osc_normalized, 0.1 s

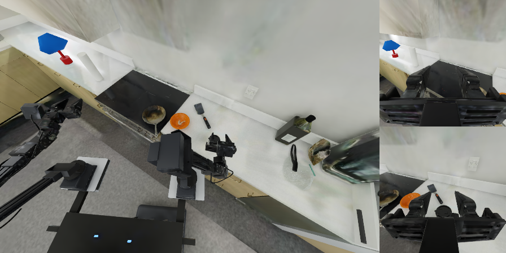R 218 -456 325, 98 -7 -17, -8 -100 -2, 66. L 304 313 453, 100 5 -2, 5 -100 1, 66. Camera -101 -314 938, 51 3 -86, 7 -100 0

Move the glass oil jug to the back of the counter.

[-0.033, -0.067, -0.142, 0.011, 0.026, -0.007, -0.62, 0.000, 0.000, 0.000, 0.000, 0.000, 0.000, -1.00]
